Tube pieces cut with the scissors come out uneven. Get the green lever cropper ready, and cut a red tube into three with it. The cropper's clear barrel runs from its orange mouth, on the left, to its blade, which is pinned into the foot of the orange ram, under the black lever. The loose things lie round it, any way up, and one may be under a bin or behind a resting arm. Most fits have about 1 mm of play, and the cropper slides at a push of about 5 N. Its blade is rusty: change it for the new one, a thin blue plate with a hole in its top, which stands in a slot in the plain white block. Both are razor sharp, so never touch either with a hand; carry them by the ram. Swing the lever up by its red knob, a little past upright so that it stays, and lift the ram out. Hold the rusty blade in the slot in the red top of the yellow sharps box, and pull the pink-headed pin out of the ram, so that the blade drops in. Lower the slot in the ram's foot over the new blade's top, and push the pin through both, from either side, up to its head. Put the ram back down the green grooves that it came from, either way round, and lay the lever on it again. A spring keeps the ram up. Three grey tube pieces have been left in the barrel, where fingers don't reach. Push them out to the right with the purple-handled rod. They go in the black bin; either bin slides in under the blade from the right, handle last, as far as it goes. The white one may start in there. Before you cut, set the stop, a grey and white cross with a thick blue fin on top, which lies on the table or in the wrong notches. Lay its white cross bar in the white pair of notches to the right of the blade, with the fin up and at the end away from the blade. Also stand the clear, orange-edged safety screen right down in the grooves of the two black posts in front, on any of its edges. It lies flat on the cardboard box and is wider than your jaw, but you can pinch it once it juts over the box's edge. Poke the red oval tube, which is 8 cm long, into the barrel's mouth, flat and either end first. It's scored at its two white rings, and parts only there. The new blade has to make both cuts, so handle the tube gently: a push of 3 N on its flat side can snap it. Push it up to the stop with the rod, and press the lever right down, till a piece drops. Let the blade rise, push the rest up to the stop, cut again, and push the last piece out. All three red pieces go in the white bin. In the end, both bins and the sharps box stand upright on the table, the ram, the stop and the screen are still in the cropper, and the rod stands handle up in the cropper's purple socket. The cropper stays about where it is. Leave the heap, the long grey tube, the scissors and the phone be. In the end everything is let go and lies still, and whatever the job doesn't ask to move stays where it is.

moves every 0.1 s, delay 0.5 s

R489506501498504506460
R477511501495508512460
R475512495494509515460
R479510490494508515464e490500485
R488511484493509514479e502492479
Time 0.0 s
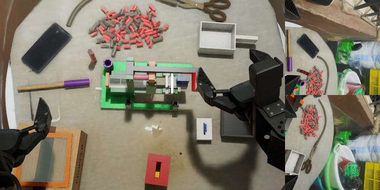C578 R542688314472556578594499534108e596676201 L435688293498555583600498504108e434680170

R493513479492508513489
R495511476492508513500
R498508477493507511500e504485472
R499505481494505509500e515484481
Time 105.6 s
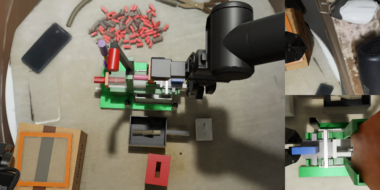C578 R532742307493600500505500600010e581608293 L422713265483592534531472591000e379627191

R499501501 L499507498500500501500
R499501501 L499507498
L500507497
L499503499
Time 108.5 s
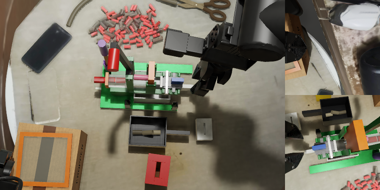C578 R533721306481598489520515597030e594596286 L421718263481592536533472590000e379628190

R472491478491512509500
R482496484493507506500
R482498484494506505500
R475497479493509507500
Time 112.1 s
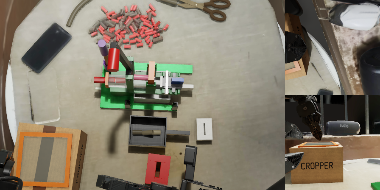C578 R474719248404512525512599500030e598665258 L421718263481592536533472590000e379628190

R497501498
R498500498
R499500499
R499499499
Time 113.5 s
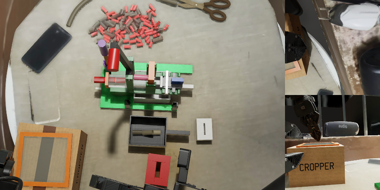C578 R469720249404509528509600498030e593669257 L421718263481591536533471590000e379629190

R496501501 L516502497
L516503497
L516503496
L517503496
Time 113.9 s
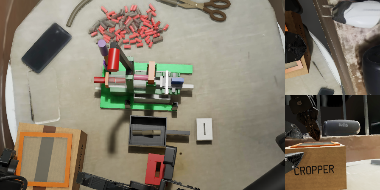C578 R462720250404509528509600498030e588671257 L423718263481591536533471590000e380632191

L513503496
L509503496
L501494496
L497487497
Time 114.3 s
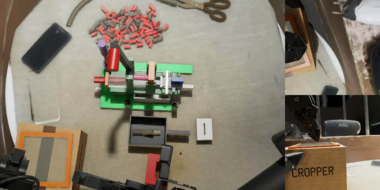C578 R461720251404509528508600498030e587671257 L429718263481591537533471590000e382638193

L495483500
L497489501
L498492501
L498491500
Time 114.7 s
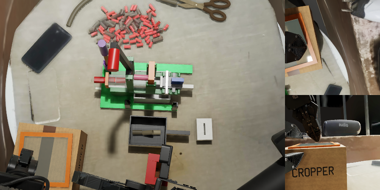C578 R460720251404509528508600498030e587671257 L432718262481592536533472590000e383641195

L497491500
L498492500
L498493501
L498493500
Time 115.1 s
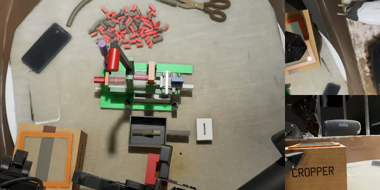C578 R460720251404509528508600498030e587671258 L431713262481592536533472590000e382638194

L498493501
L499494501
L500497501
hold
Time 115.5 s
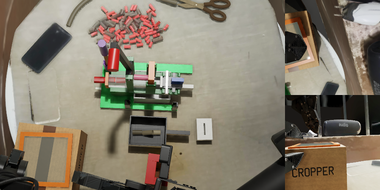C578 R460720251404509528508600498030e587671258 L430710262481592536533472590000e381635193

hold
hold
L494509500
L486518501
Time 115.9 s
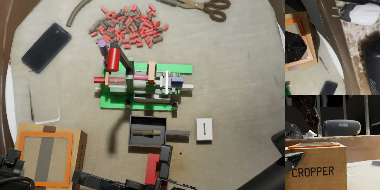C578 R460720251404509528508600498030e587671258 L429708262481592536533472590000e380633193

L480524498
L480524498500499501500
L489518498
L499513496
L506508497
L507506496
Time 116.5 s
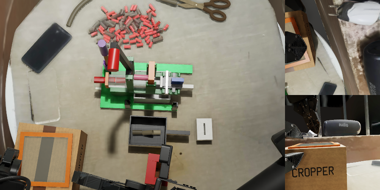C578 R460720251404509528508600498030e587671258 L426713263482591536533471590000e380631192

L510503497
L513502497
L515502497
L516503496
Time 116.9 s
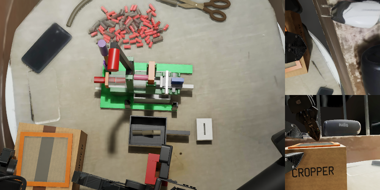C578 R460720251404509528508600498030e587671258 L422718264481591537533470590000e380631191

L516504495
L516504495
L512504495
L509504496
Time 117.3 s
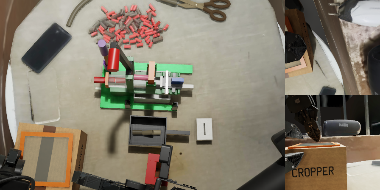C578 R460720251404509528508600498030e587671258 L426719264480591537533470590000e381636193

L500492496
L494481496
L490472500
L490471502
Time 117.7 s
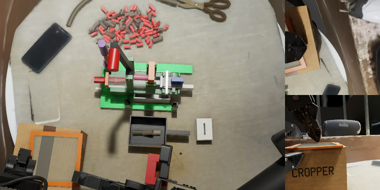C578 R460720251404509528508600498030e587671258 L432719263481591537533470590000e383641195

L494483502
L498494502
hold
hold
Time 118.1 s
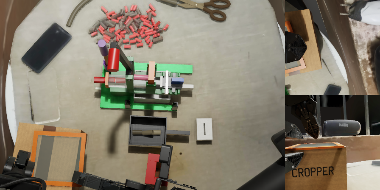C578 R460720251404509528508600498030e587671258 L431713262481591536533472590000e382639194

R501499502501502503500
R502499503501503506500
R502501500500502503470
R501502499500501500470
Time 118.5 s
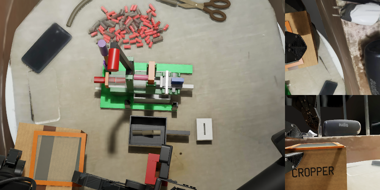C578 R460720251404509528508600498030e587672257 L429709263481591536533471590000e380634193

R500499499500500500480
hold
hold
R501502499
R501495499
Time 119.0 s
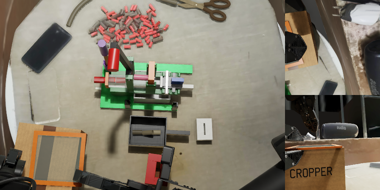C578 R461720252405504530503600499012e587673255 L429709263481591536533471590000e380634193

R501488499
R508477498502498498497
R514468499505496497497
R512474502508493493497
R506483505510490490497
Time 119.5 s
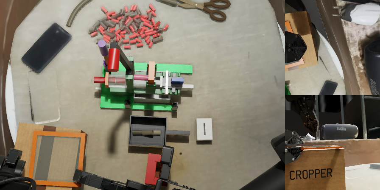C578 R460719251405504530504600499004e588672256 L429709263481591536533471590000e380634193

R503485507511489490497
R502486508512489490497
R502487508512488490497
R502486508511488490497
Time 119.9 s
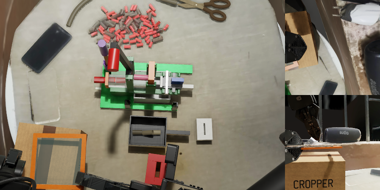C578 R464711250404510525511599504004e591666262 L429709263481591536533471590000e380634193

R503485510511489490497
R503484511512489490497
R505485513512489490497
R506484514511489490497
